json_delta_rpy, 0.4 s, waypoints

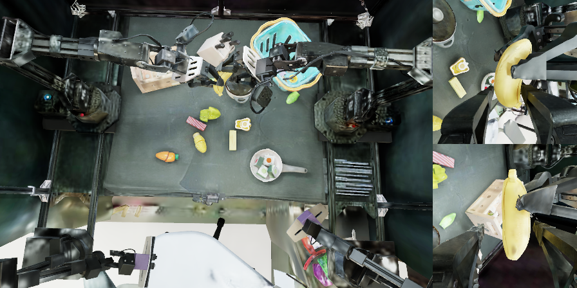R 30 -20 284, 0 80 -59, 9 59 80, 58. L -1 2 286, 0 -82 -58, -25 -56 79, 29. Camera -317 -1 994, 20 0 -98, 4 -100 1

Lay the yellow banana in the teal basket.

{"right": {"position": {"x": -0.6, "y": 1.8, "z": 6.3}, "rotation": {"roll": 1.3, "pitch": 0.0, "yaw": 0.0}, "grip": 0.27}, "left": {"position": {"x": -1.2, "y": -0.1, "z": -0.6}, "grip": 0.27}}
